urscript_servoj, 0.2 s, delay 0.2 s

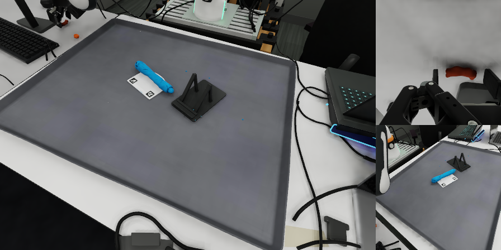R joints -3 50 -43 -119 35 175 17, 382 -545 4, -3 -53 -85, 99 10 -10, 64. Camera 903 304 414, -52 -23 -83, -43 90 2
servoj([-0.0509, 0.8683, -0.7576, -2.0798, 0.6081, 3.0611, 0.3008])
rq_move(69)

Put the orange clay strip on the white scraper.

servoj([-0.0513, 0.8743, -0.7609, -2.0740, 0.6080, 3.0552, 0.3034])
rq_move(70)
